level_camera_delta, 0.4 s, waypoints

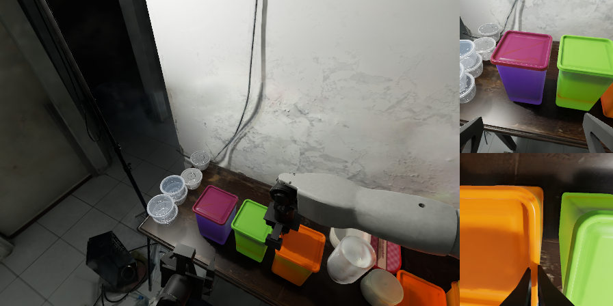R 170 689 344, 12 99 -7, -89 13 44, 6. L -87 619 239, 26 43 86, 96 1 -29, 89. Base. Camera 902, 0 70 71, 100 0 0

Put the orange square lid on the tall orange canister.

R504506506501502500494 L500500500500500500501 B500500500
